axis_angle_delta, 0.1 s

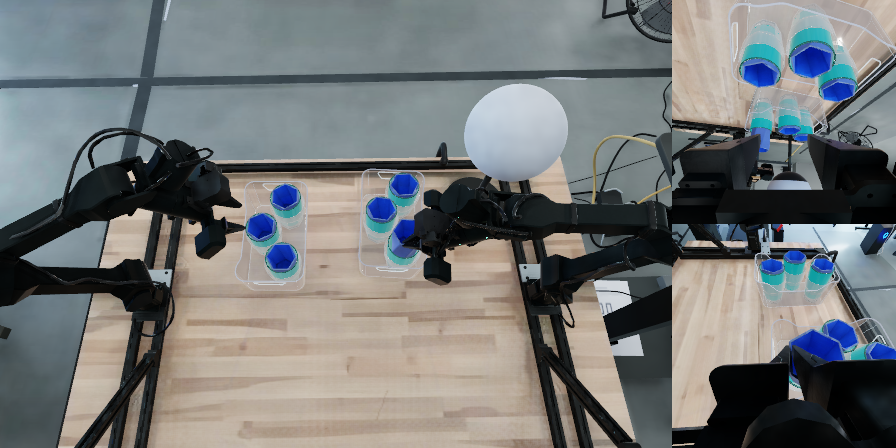R 66 -131 185, 9 70 -71, 99 -10 4, 3. L 98 214 261, 13 -66 -74, 97 23 -4, 48. Camera -285 20 1018, 43 0 -90, -1 -100 -1

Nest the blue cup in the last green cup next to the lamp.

right position: 0.0 0.1 -3.4; rotation: -0.62 0.41 0.67 0.2; gripper: 0.0
left gripper: 4.8
